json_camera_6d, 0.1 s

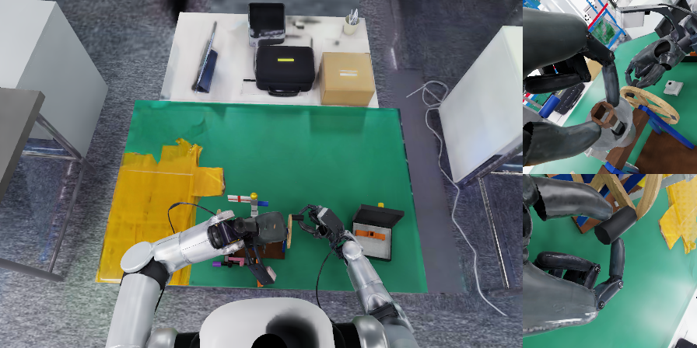R 134 150 1228, -98 4 21, 7 -87 49, 20, tips 66 134 62, 40 128 141, 26 99 68, 2 107 71, -20 113 68. L 26 201 1092, 1 28 96, -100 -2 1, 20, tips 48 -127 83, 7 -127 145, -8 -97 68, -29 -99 69, -49 -98 67. Camera 1326, 1 -41 -91
{"right": {"position": [0.134, 0.150, 1.228], "rotation": [-0.196, -0.492, -0.848, 0.070, -0.870, 0.489], "gripper": 0.020, "thumb": [0.066, 0.134, 0.062], "index": [0.040, 0.128, 0.141], "middle": [0.026, 0.099, 0.068], "ring": [0.002, 0.107, 0.071], "little": [-0.020, 0.113, 0.068]}, "left": {"position": [0.026, 0.201, 1.092], "rotation": [-0.025, 0.959, -0.281, -1.000, -0.022, 0.013], "gripper": 0.020, "thumb": [0.048, -0.127, 0.083], "index": [0.007, -0.127, 0.145], "middle": [-0.008, -0.097, 0.068], "ring": [-0.029, -0.099, 0.069], "little": [-0.049, -0.098, 0.067]}}

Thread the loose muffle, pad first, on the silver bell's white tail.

{"right": {"position": [0.134, 0.150, 1.228], "rotation": [-0.196, -0.492, -0.848, 0.070, -0.870, 0.488], "gripper": 0.000, "thumb": [0.067, 0.134, 0.062], "index": [0.040, 0.128, 0.140], "middle": [0.026, 0.099, 0.068], "ring": [0.002, 0.107, 0.071], "little": [-0.020, 0.113, 0.068]}, "left": {"position": [0.026, 0.200, 1.101], "rotation": [-0.024, 0.959, -0.284, -1.000, -0.022, 0.012], "gripper": 0.000, "thumb": [0.048, -0.127, 0.083], "index": [0.007, -0.127, 0.145], "middle": [-0.008, -0.097, 0.068], "ring": [-0.029, -0.099, 0.069], "little": [-0.049, -0.098, 0.067]}}
